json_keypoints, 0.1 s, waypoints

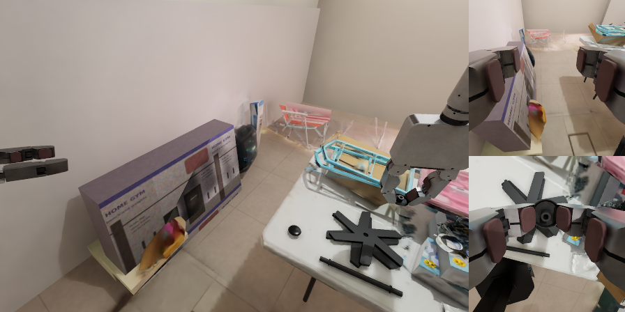R 533 -500 905, 17 -13 -98, -28 -96 8, 29. L 599 513 986, 73 -62 -29, -65 -76 0, 101. Base. Camera 55 -1 1364, 83 -1 -55, 0 -100 2
{"right": {"points": [512.8, -483.8, 1022.1, 540.0, -476.4, 902.8, 526.1, -523.5, 906.9]}, "left": {"points": [511.5, 587.2, 1021.5, 559.8, 467.0, 986.0, 638.2, 559.2, 986.4]}, "base": [0.0, 0.0, 0.000]}

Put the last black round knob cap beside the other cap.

{"right": {"points": [543.0, -449.9, 1015.0, 570.0, -439.0, 896.1, 561.9, -486.7, 899.8]}, "left": {"points": [510.8, 590.9, 1022.3, 560.1, 471.5, 986.2, 637.3, 563.2, 987.3]}, "base": [-0.7, -0.4, -0.006]}
